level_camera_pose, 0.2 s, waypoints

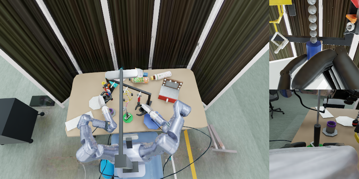R 1 1192 438, -91 36 -20, -22 -1 97, 37, tips -11 91 132, -25 117 152, -27 73 96, -43 81 86, -57 79 69. L -233 1128 587, 57 -17 80, -82 -3 57, 23, tips 19 87 121, 44 105 142, 37 72 85, 53 78 76, 67 77 62. Camera 1331, -1 88 48, 100 1 0
R500798360409536480478499597037t500500500i500500500m500500500r500500500l500500500 L442782397557483580418497557023t500500500i500500500m500500500r500500500l500500500

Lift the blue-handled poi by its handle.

R500798360409536480478499597044i500499500 L443782399556483581417496556000
